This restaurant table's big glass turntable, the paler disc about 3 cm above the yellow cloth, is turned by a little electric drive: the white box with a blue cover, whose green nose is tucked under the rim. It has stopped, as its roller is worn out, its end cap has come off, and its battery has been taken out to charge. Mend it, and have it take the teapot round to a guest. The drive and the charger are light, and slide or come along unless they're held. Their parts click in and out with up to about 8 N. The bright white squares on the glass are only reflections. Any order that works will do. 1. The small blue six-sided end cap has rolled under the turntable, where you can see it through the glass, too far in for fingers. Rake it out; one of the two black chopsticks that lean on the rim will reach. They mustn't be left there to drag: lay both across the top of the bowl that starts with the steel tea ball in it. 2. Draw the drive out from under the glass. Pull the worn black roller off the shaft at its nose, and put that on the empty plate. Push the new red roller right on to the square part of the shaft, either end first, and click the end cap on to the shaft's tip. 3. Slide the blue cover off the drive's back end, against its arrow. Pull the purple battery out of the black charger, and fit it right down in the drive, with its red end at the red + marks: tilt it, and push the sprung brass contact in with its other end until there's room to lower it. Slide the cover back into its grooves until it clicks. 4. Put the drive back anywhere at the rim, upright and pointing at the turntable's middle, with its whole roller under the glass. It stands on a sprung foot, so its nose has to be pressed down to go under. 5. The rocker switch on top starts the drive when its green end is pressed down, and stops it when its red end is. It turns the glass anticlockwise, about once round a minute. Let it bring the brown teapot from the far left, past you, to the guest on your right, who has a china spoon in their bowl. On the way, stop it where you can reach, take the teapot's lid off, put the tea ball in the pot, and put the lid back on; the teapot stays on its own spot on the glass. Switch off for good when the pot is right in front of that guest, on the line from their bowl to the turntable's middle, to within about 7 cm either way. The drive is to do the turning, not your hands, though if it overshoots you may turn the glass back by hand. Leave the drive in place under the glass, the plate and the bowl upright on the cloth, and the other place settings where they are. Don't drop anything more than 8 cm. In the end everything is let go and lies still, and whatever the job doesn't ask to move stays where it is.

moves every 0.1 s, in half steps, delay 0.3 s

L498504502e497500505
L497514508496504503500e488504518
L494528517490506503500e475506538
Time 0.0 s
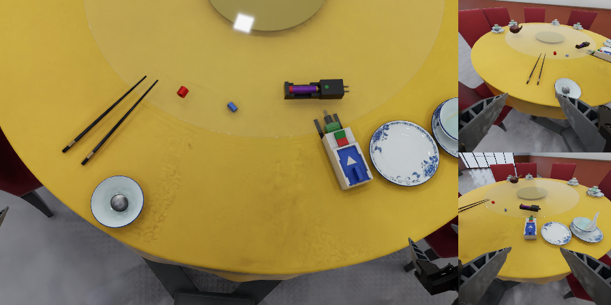C571 R589684274478559577596501527082e577615158 L391686291536560572590499456083e377599184

L492540529487510506500e466510559
L492550542485514508500e460514578
L495556553485516510500e459520595
L501560564483518510500e462524606
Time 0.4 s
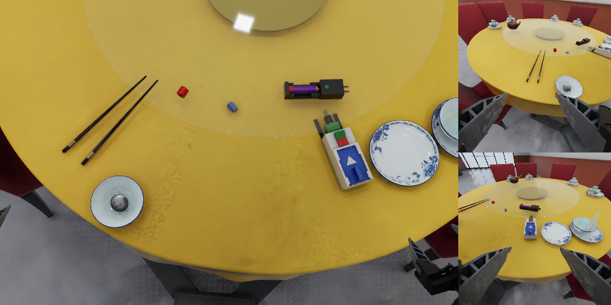C571 R589684274478559577596501527082e577615158 L390690293537563568589498453083e374600189

L508564574483518510500e470528619
L519562582486518512500e479530626
L530562587486518512500e492532628
L543558589488520512500e504536629
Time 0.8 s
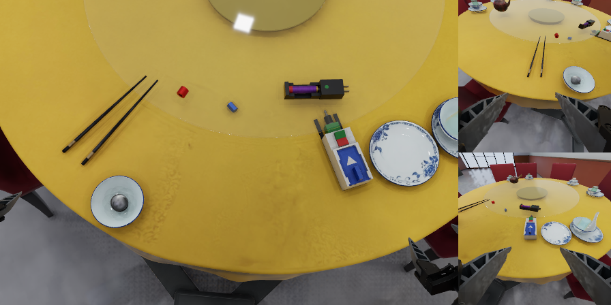C571 R589684274478559577596501527082e577615158 L389701304539573556583498444083e367604208

L553554588489518512500e515538623
L562550580489516510500e524536614
L563540576493514509500e530532603
L562530568495514509500e534528588
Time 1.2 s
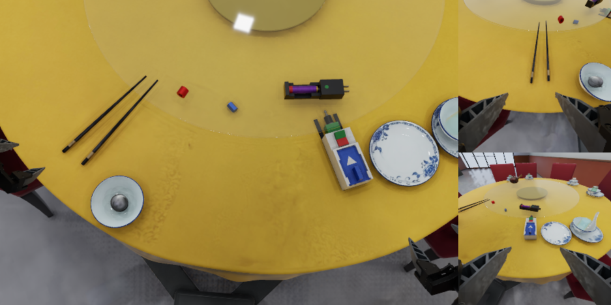C571 R589684274478559577596501527082e577615158 L395713321539581544576499435083e365610233

L556524553497510506500e532524570
L544518540499508504500e527518551
L526512525e518512530
L510506511e508506513
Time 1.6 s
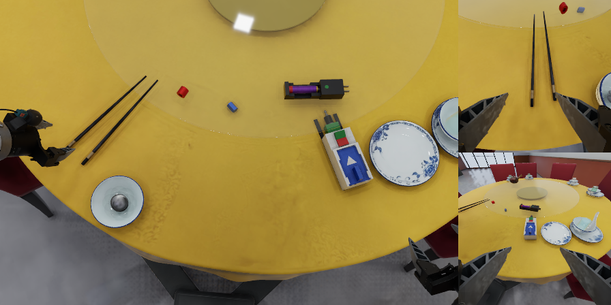C571 R589684274478559577596501527082e577615158 L407721334537586535569500428083e371617251

hold
hold
hold
hold
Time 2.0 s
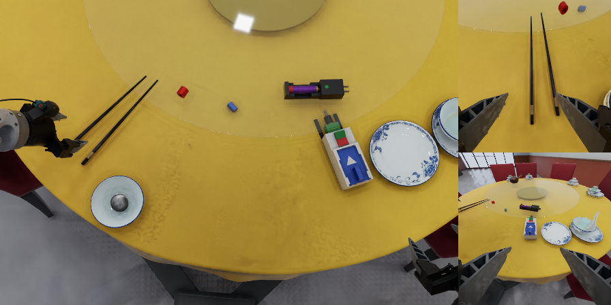C571 R589684274478559577596501527082e577615158 L412723339537586534567500426083e374619257

L500508500498500500460
L500514500498500500460
L500518500500500500460
L500516500500500500470
L500516498500500500482
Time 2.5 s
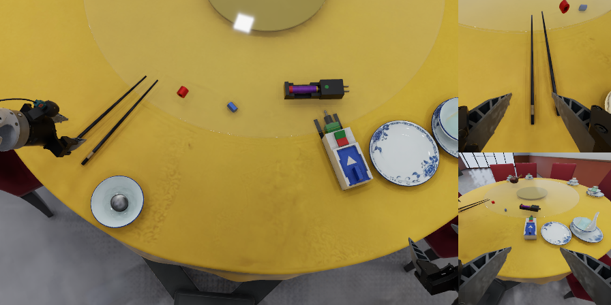C571 R589684274478559577596501527082e577615158 L411724339537587534567500426060e374619258

L500514500500500500493
L498514498
L500512498
L500512498
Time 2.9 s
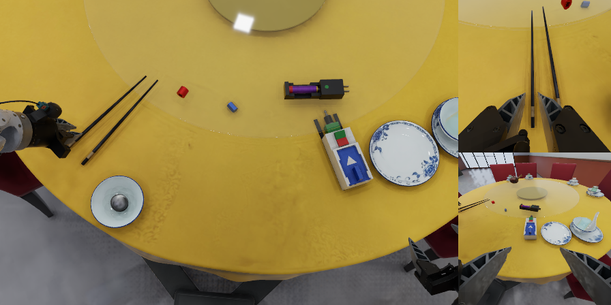C571 R589684274478559577596501527082e577615158 L411727339537587534568500426020e375620259

L500512498
L500508500
L500508500
L500508500
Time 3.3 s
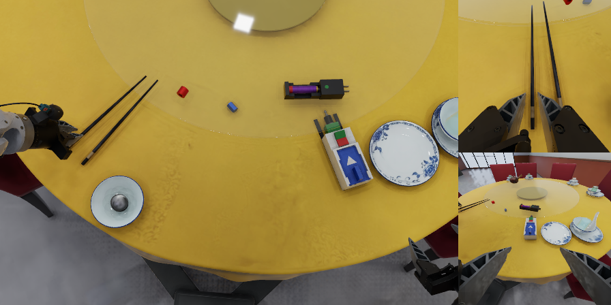C571 R589684274478559577596501527082e577615158 L411729339537587534568500426020e376621260

L500510498
L500510498
L500510498
L498508500
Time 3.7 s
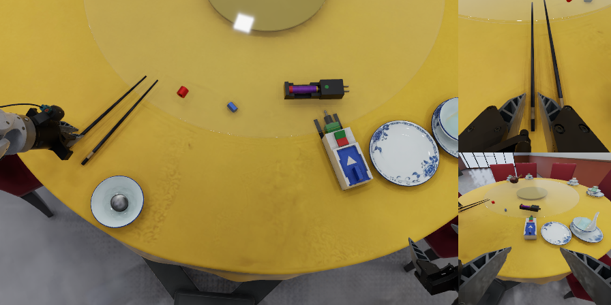C571 R589684274478559577596501527082e577615158 L411730339537587534568500426020e376622261

L498508500
L500510498
L502510498
L500506498
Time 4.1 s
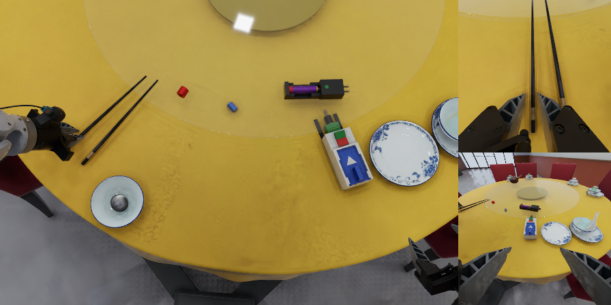C571 R589684274478559577596501527082e577615158 L411732339537587534568500426020e377623261

hold
hold
hold
L500500498500500500480
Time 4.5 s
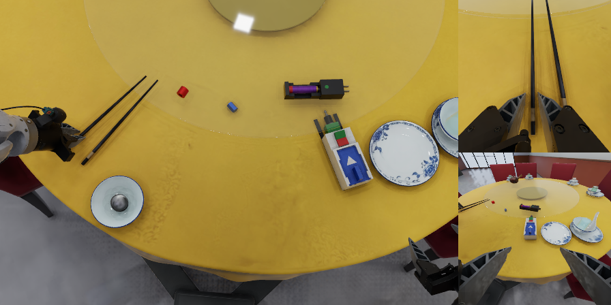C571 R589684274478559577596501527082e577615158 L411733339537587534568500426020e377623262

L500500500500500500480
L500500500500500500492
L500500500500500500495
L500500500500500500495
L500500500500500500495
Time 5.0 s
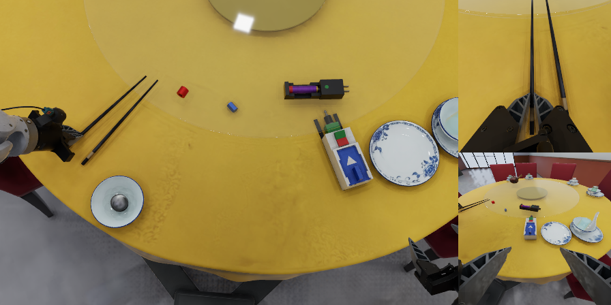C571 R589684274478559577596501527082e577615158 L411733339537587534568500426005e377623261

L500488500
L500476500
L500472502
L503470504
L503468504
L503470506
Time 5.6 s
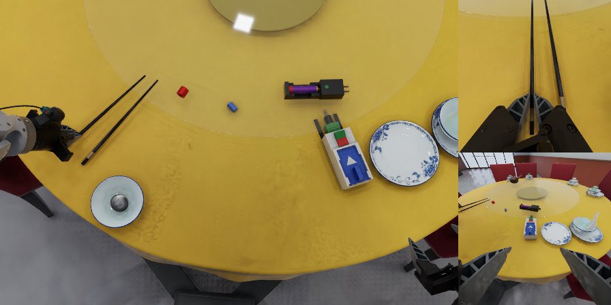C571 R589684274478559577596501527082e577615158 L411731339536587533568500426005e376622260

L503470504
L503466504
L501468504
L501468506
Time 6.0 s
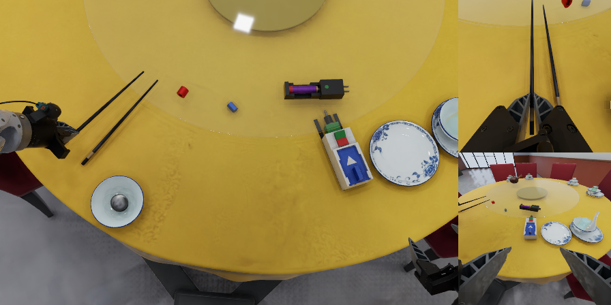C571 R589684274478559577596501527082e577615158 L411726339536587533568500426005e375620259

L503468504
L503470506
L503482504
L503490504
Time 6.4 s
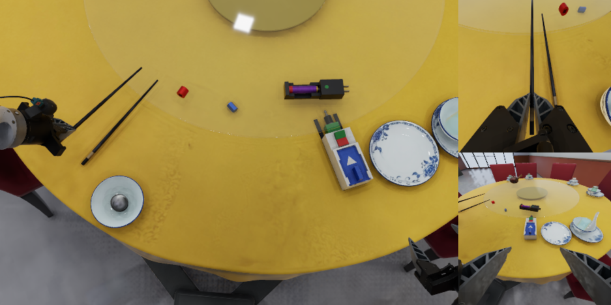C571 R589684274478559577596501527082e577615158 L411721339536587533568500426005e373618257

L502494502
L500496502
L500496502
L501496504
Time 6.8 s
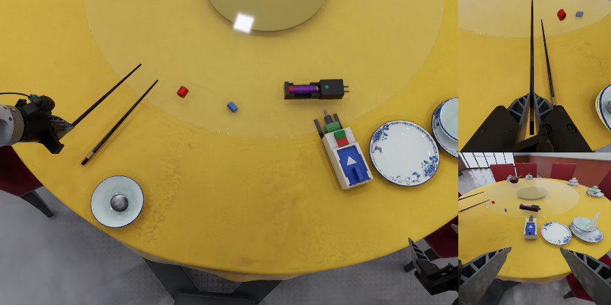C571 R589684274478559577596501527082e577615158 L411718339537587533568500426005e373617256

L502496502
L500498502
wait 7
L501502492e497500494
L502506469498498502495e492496483
L501512437495496505495e483492464
L505516406491496505495e477488449
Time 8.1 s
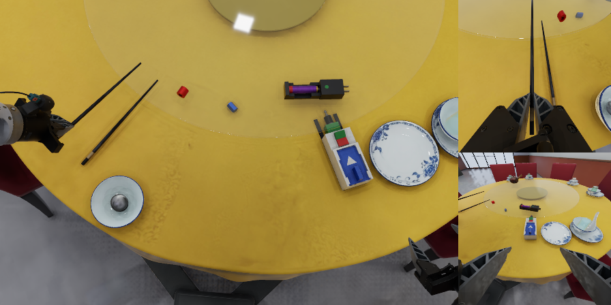C571 R589684274478559577596501527082e577615158 L411717339537587534568500426005e372616255

L511514387489498506495e475486437
L517510373489498506495e476482429
L525498371491498505495e479480424
L530490371491498505495e483478424
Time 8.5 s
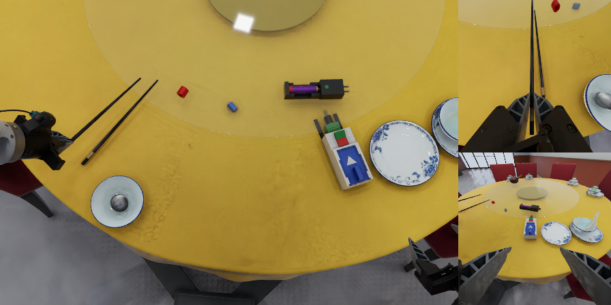C571 R589684274478559577596501527082e577615158 L412719327533589532569500428005e369615248

L534484384493498505495e488478429
L533480403495500505495e493482438
L528480423e497486450
L518484457e497490466
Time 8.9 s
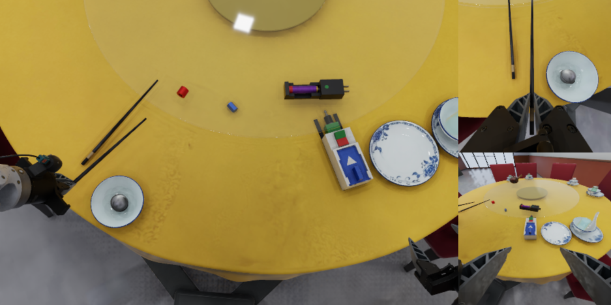C571 R589684274478559577596501527082e577615158 L416718303527592527571500429005e365611234

L507494481e500496486
L503502490
L501502494
L501500496
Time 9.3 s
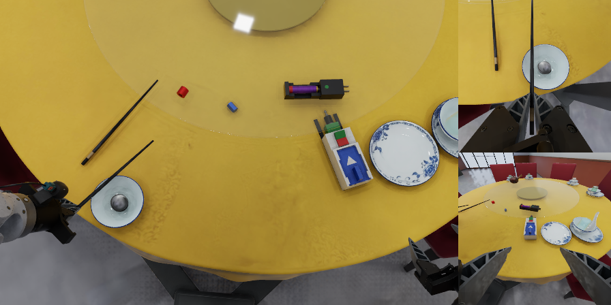C571 R589684274478559577596501527082e577615158 L421715291526593526570500429005e365608225

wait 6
L500518502e500504514
L503548506e501514538
L502558502e504518546
L501536496e502510526
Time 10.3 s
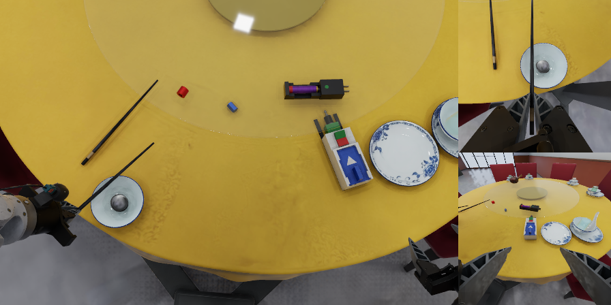C571 R589684274478559577596501527082e577615158 L421715290526593526571500429005e365609226

L499512496
hold
hold
hold
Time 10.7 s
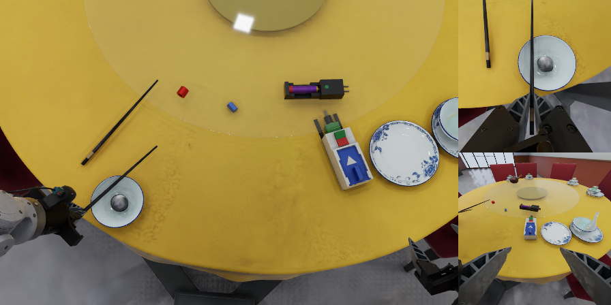C571 R589684274478559577596501527082e577615158 L421723291526593526570500429005e365611231

L498502500500498500515
L500502500500500500515
L500502500500500500512
hold
hold
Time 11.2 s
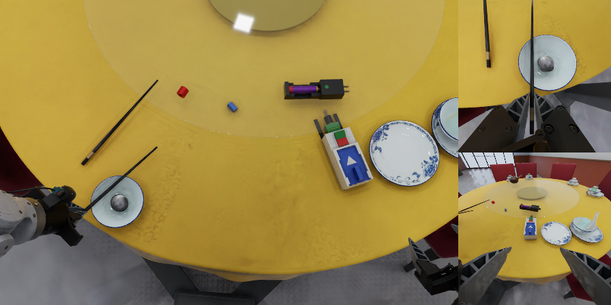C571 R589684274478559577596501527082e577615158 L421723291526593526571500429013e365611231

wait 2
L500488500
L500476500
L503472504
L501470506
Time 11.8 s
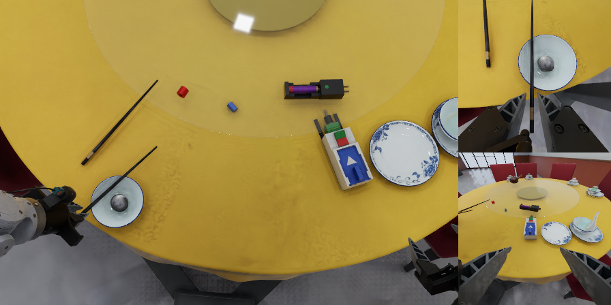C571 R589684274478559577596501527082e577615158 L421723291526593525571500429019e365610231

L501468504
L501472506
L503472504
L503468504
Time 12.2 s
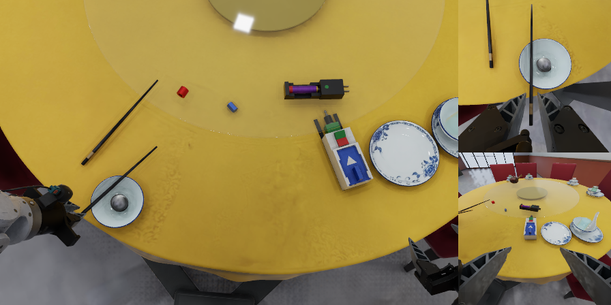C571 R589684274478559577596501527082e577615158 L421718290526593525571499429019e365609228

L501470504
L501482506
L501492504
L502496502
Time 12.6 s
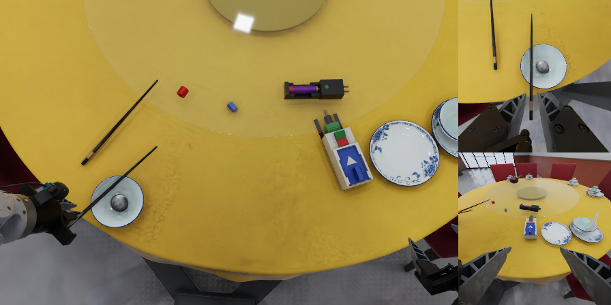C571 R589684274478559577596501527082e577615158 L421713290526593525571499429019e364608225

L502496502
L500496502
L500498502
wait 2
L500504512e499504510
L497516537502498498500e500510532
L495532569503496494500e505520562
L494544600505494491500e510528585
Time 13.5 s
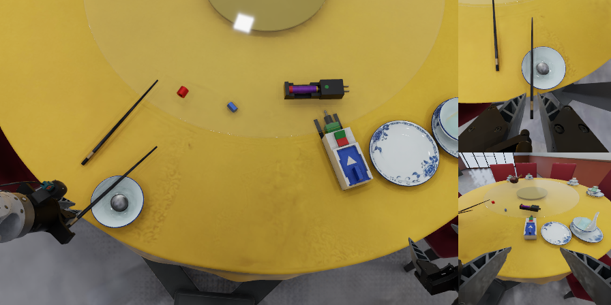C571 R589684274478559577596501527082e577615158 L421712291526593526571500429019e365608225

L496548620507494491500e518532600
L502540629509494493500e526530603
L505528626511496494500e531524595
L509518608512498496500e531520575
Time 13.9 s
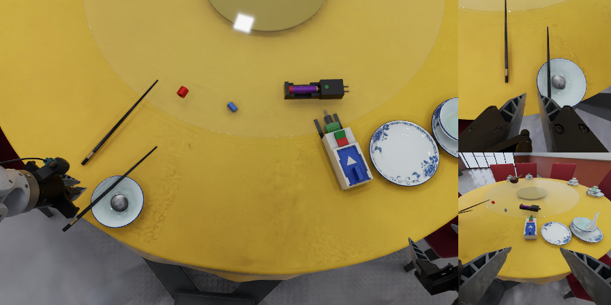C571 R589684274478559577596501527082e577615158 L421718307530591530573498432019e366612236

L505512568506498499500e523514547
L504506528e511506521
L501504506
hold
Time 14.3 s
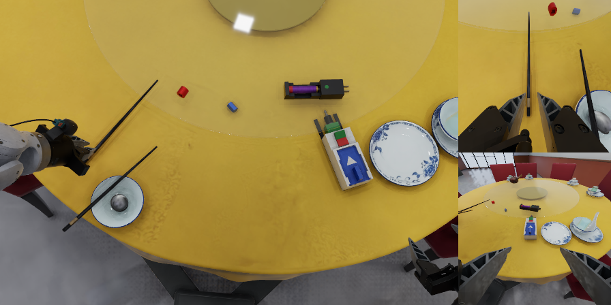C571 R589684274478559577596501527082e577615158 L422723329533587537575500434019e371616252

L498504498
L498502498
L498502498
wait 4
L500522500e505508509
L500560502e518524526
L502572500e523530531
L501544496e513518518
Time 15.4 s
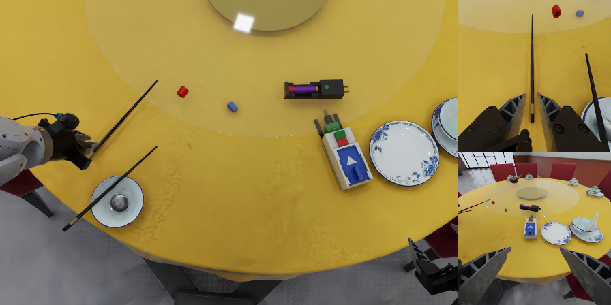C571 R589684274478559577596501527082e577615158 L422723332533587538575500434019e373617255

L500512498
hold
hold
hold
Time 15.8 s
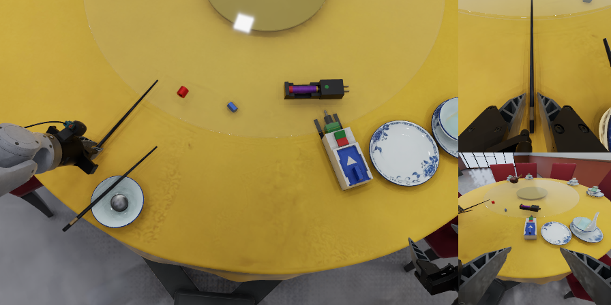C571 R589684274478559577596501527082e577615158 L423733332533587537575500434019e375621259

L498500502502500500480
L498500502502500500480
L498500498500500500492
L498500498500500500495
L500500500500500500495
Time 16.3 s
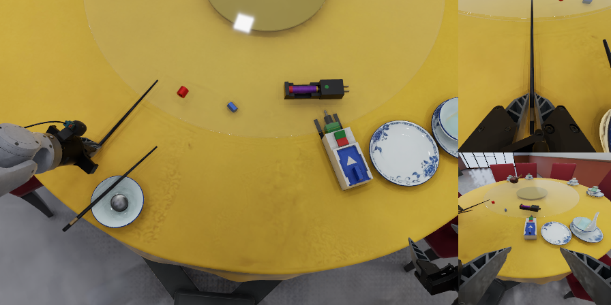C571 R589684274478559577596501527082e577615158 L423733332533586538575500434007e375621259

L502500500500500500495
L502488500
L502476500
L503472504
L503468506
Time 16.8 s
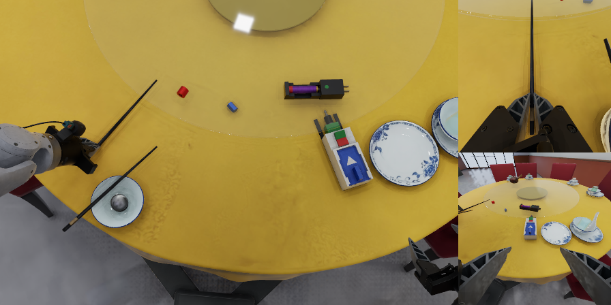C571 R589684274478559577596501527082e577615158 L422733332533587538575500434005e375621259

L503466506
L503468508
L505468505
L505466503
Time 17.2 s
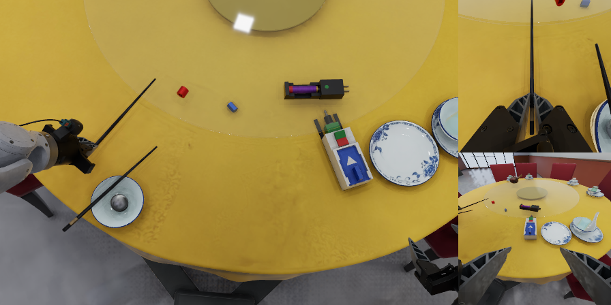C571 R589684274478559577596501527082e577615158 L422729331532587537575500434005e374619257

L503468506
L503468506
L503466506
L505468505
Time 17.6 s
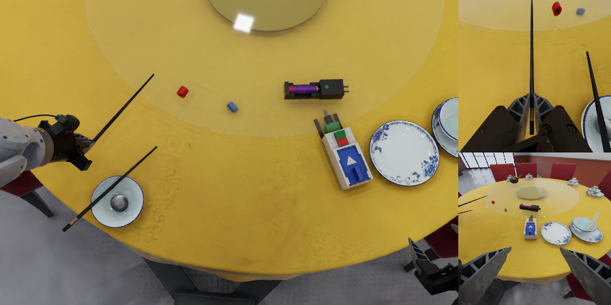C571 R589684274478559577596501527082e577615158 L422723331532587537575500434005e372617255

L503480506
L503490504
L503494504
L505494503
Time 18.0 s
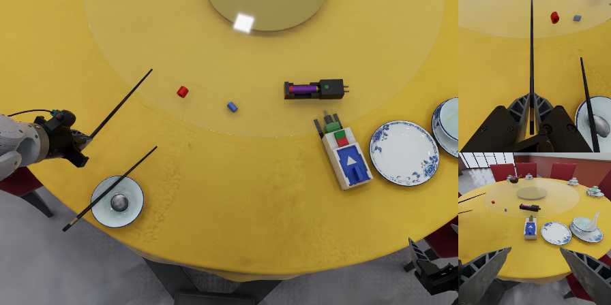C571 R589684274478559577596501527082e577615158 L422718331533587537575500434005e371615253

L505496503
L503496504
hold
hold
hold
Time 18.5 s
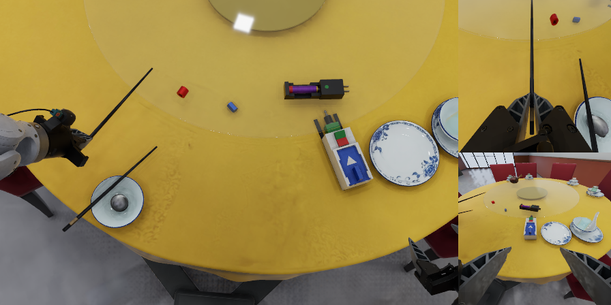C571 R589684274478559577596501527082e577615158 L422718332533587538575500434005e371615252

hold
L508500501e503500504
L529500504503500495495e505502509
L561498506505500493495e509506519
L589498502507498489495e514508528
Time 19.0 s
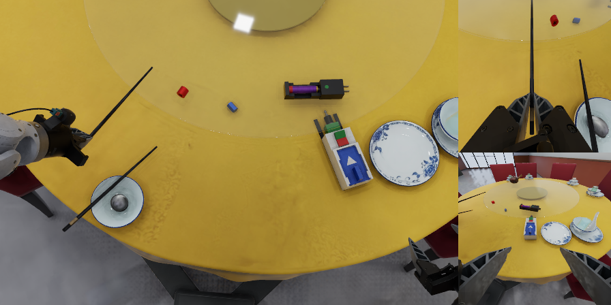C571 R589684274478559577596501527082e577615158 L423717332533587538575500434005e371615253

L613496496506498487495e519510536
L621498485504494487495e526510543
L630498476504492485495e531512546
L627502458498490488495e535512550
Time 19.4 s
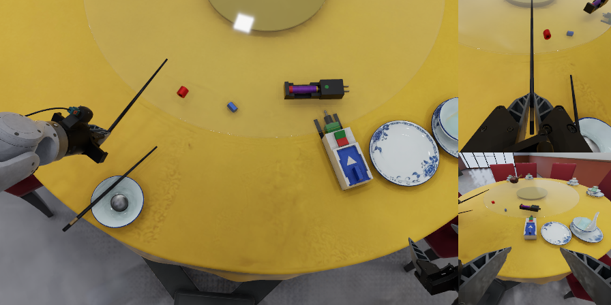C571 R589684274478559577596501527082e577615158 L435716334537583543577499436005e373616257

L617504443493486491495e539512551
L605508427489484493495e541512551
L585514412486484500495e545512548
L564520396483484506495e547510546
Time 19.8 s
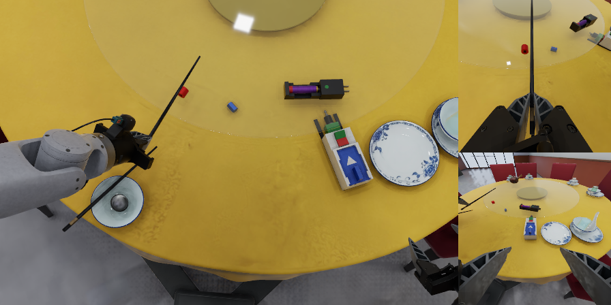C571 R589684274478559577596501527082e577615158 L459716329539579548583493444005e379618266

L545520389479486511495e546510542
L524520386478488515495e545508536
L505516390480488519495e543508532
L494514398482492519495e538506527
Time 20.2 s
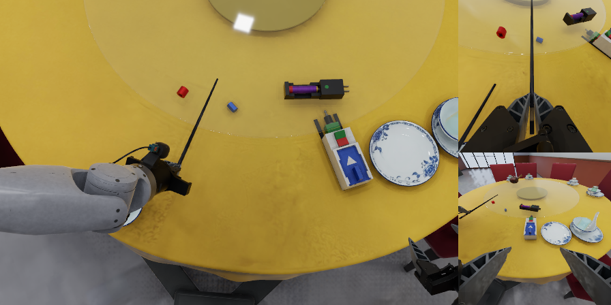C571 R589684274478559577596501527082e577615158 L473719312531584544590489458005e388620275

L488510413484496518495e531504522
L485506435488496516495e524504515
L491502461493498509495e513502508
L496502482e505500503
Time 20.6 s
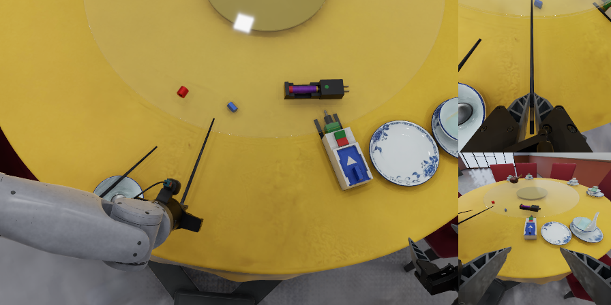C571 R589684274478559577596501527082e577615158 L473722291516593534594496467005e396622281

L499502492
hold
hold
hold
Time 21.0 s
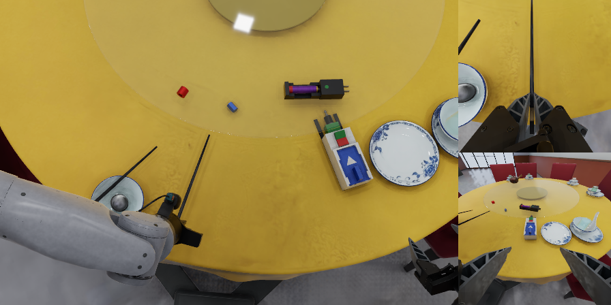C571 R589684274478559577596501527082e577615158 L472722285510595530595500468005e399622283

hold
L498512500
L501524504
L499522506
L501522506
L501526506
